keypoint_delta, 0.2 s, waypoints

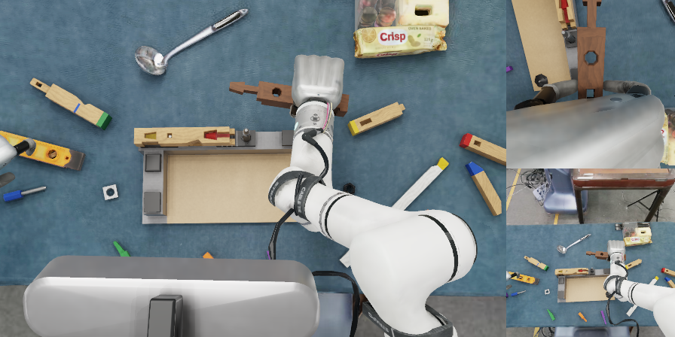R 77 918 273, -24 97 -2, 12 5 99, 32, tips 3 97 120, -9 125 147, -17 78 93, -35 75 87, -51 83 81. L -410 922 151, 28 96 -1, 64 -18 74, 42, tips 0 86 125, 19 124 151, 18 80 75, 34 84 73, 51 87 68. Camera 1136, 0 99 15, 100 0 0

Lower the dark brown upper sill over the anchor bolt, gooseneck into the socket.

R463523475514504534502500470t500500500m500500500 L501499500504500504496502496t500500499i500499500l500500500
